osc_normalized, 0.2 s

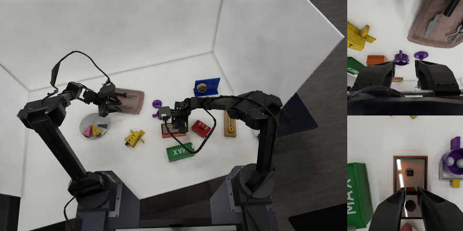R 293 -12 68, -2 37 -93, 100 6 1, 16. L 387 246 113, 4 -66 -75, 100 7 0, 30. Camera -118 6 942, 47 -2 -88, -5 -100 -1

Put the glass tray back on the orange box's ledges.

[0.000, 0.001, -0.017, 0.000, 0.000, 0.000, 1.00, 0.000, 0.000, 0.000, 0.000, 0.000, 0.000, 0.12]
